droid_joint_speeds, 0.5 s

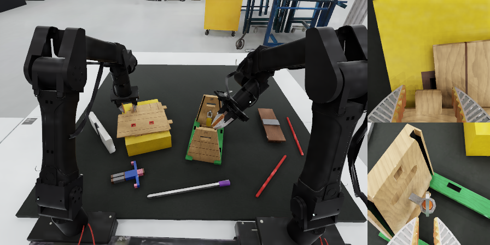R joints 15 108 79 -66 -44 -99, 288 -94 135, -24 65 -72, 94 34 0, 10. L joints -7 121 95 -56 -2 -21, 434 243 80, 13 3 -99, 24 -97 0, 34. Camera -208 -4 563, 76 3 -65, 4 -100 0

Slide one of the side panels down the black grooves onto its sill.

[0.00, 0.00, 0.00, 0.00, 0.00, 0.00, 0.88, 0.00, 0.00, -0.01, 0.01, 0.00, 0.02, 0.68]
